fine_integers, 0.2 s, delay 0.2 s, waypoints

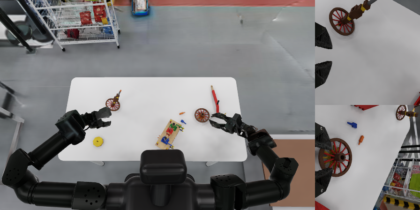R 457 -327 68, 52 70 -50, 80 -59 0, 35. L 410 310 162, 32 -30 -90, -91 -37 -20, 24. Camera 29 1 1346, 37 1 -93, 1 -100 -1
45712,-32651,6773,-21275,-10744,-12352,3528,40972,30983,16157,24555,-17345,6802,2417

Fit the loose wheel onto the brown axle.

45789,-32576,6831,-21273,-10753,-12355,3544,41097,30886,15363,24601,-17123,6639,2478
